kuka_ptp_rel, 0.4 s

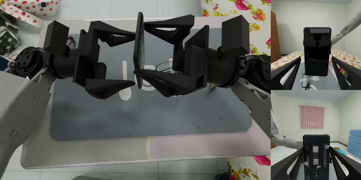R joints -25 -45 57 95 -59 27 52, 467 1 222, -1 95 31, 100 0 2, 75. L joints 0 18 -15 -91 33 -10 75, 469 28 177, 5 -96 29, -100 -6 -2, 89. Camera 320 -7 494, 28 5 -96, 13 -99 -2

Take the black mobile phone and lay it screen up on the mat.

R: GRIP(34.7)
L: PTP_REL {A1 0.06, A2 -0.64, A3 -0.64, A4 -0.37, A5 -0.71, A6 0.19, A7 -0.81}
L: GRIP(87.1)
